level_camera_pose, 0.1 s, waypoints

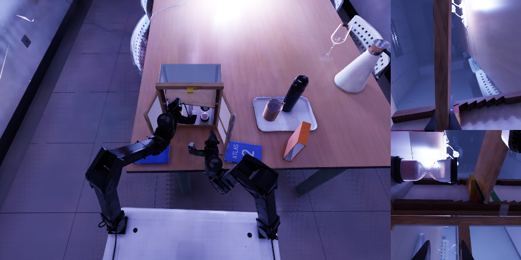R 57 842 474, 3 -1 100, 1 -100 -1, 24. L -96 753 598, 19 4 98, -20 98 0, 7. Camera 962, -2 86 51, 100 2 0
R514711368503499600501400499024 L476688400519504598480598500007

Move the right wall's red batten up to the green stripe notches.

R513705380517500599501400500024 L476678399519502598491600500000
